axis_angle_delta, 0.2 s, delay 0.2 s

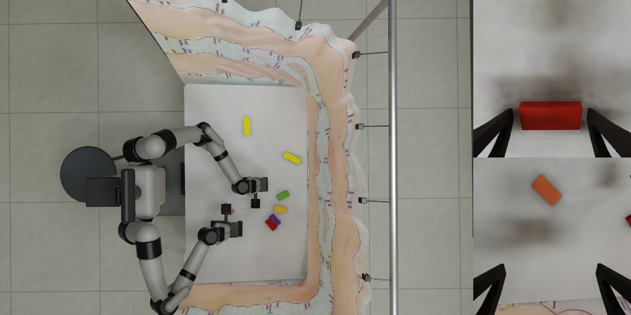R 315 -176 182, 3 0 -100, 100 -1 3, 89. L 441 3 16, -1 0 -100, -100 0 1, 72. Camera 373 119 1991, -1 1 -100, 100 0 -1

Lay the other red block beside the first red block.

right position: 2.6 -0.4 -1.2; rotation: 0.14 -0.10 -0.98 6.2
left position: 0.1 2.5 3.7; rotation: 0.01 -0.02 1.00 5.0; gripper: 7.3
